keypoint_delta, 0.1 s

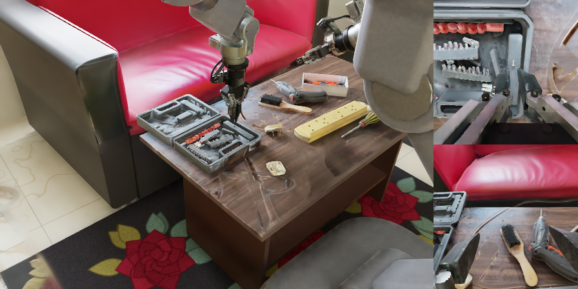R 250 515 1124, -60 58 55, 67 -1 74, 88. L 53 658 1013, 0 100 0, 74 0 68, 12. Camera 705, 0 59 80, 100 0 0

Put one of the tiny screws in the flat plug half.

L500499503497500497503500503
